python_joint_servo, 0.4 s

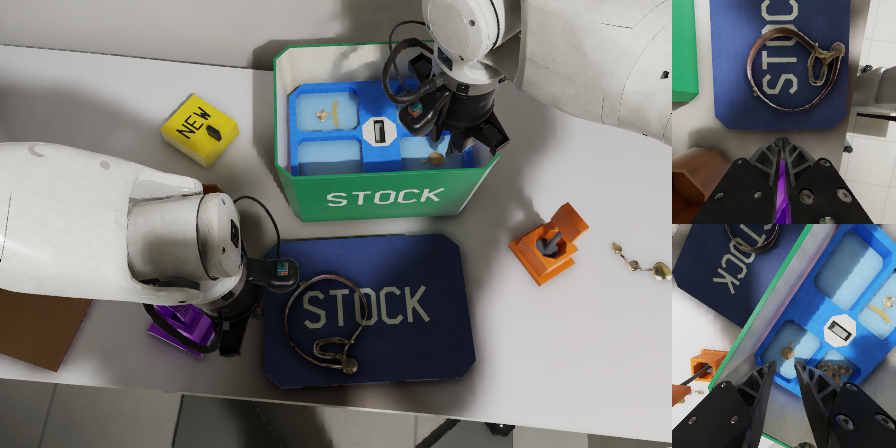R joints 9 -68 -23 -71 14 2 73, 494 -92 134, 0 0 -100, 73 68 0, 25. L joints -24 -46 56 -126 -74 41 -4, 280 138 51, 2 -14 -99, -99 -15 0, 0. Camera 88 12 787, 39 4 -92, 9 -100 0
right.servo_j([0.152, -1.186, -0.400, -1.246, 0.248, 0.042, 1.273])
right.gripper.move(0.025)
left.servo_j([-0.423, -0.807, 0.983, -2.194, -1.293, 0.711, -0.066])
left.gripper.move(0.000)

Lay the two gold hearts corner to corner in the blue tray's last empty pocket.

right.servo_j([0.327, -0.961, -0.379, -1.434, 0.295, 0.145, 1.395])
right.gripper.move(0.038)
